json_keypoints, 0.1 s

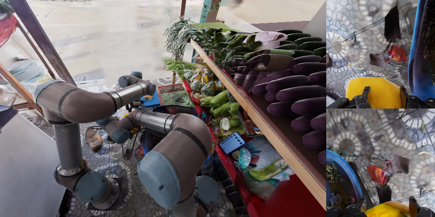R 318 195 337, 17 -18 -97, 19 97 -15, 73. L 488 163 358, -50 10 -86, -21 -98 0, 52. Camera -111 -40 1163, 64 -1 -77, 2 -100 3
{"right": {"points": [297.7, 216.5, 453.0, 308.6, 150.0, 343.3, 326.7, 240.3, 329.8]}, "left": {"points": [547.0, 150.9, 461.9, 480.2, 127.8, 358.5, 495.0, 198.1, 358.2]}}

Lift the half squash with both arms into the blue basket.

{"right": {"points": [297.8, 208.8, 460.1, 309.7, 142.6, 350.4, 328.0, 232.4, 337.3]}, "left": {"points": [543.9, 144.2, 469.8, 476.5, 120.6, 366.8, 491.4, 191.7, 366.3]}}
